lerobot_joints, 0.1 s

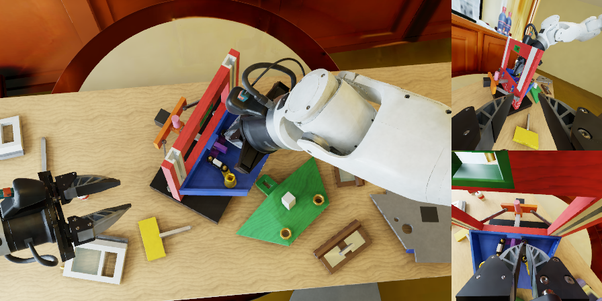R joints -52 -53 15 -84 41 35 10, 405 -38 170, 25 46 -85, 85 -52 -4, 5. L joints 80 -44 -44 -59 -51 -20 -67, 314 151 213, 20 -95 -22, -90 -27 35, 43. Camera 110 14 1064, 29 -4 -96, -12 -99 0
{"right_j1.pos": -51.6, "right_j2.pos": -52.8, "right_j3.pos": 14.7, "right_j4.pos": -83.9, "right_j5.pos": 41.3, "right_j6.pos": 35.5, "right_j7.pos": 10.4, "right_grip.pos": 6, "left_j1.pos": 79.6, "left_j2.pos": -44.0, "left_j3.pos": -44.2, "left_j4.pos": -59.3, "left_j5.pos": -50.5, "left_j6.pos": -19.6, "left_j7.pos": -66.7, "left_grip.pos": 54}

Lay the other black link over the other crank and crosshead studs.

{"right_j1.pos": -51.6, "right_j2.pos": -53.4, "right_j3.pos": 14.4, "right_j4.pos": -82.7, "right_j5.pos": 41.0, "right_j6.pos": 34.8, "right_j7.pos": 10.5, "right_grip.pos": 0, "left_j1.pos": 79.6, "left_j2.pos": -44.0, "left_j3.pos": -44.2, "left_j4.pos": -59.3, "left_j5.pos": -50.5, "left_j6.pos": -19.6, "left_j7.pos": -66.7, "left_grip.pos": 54}
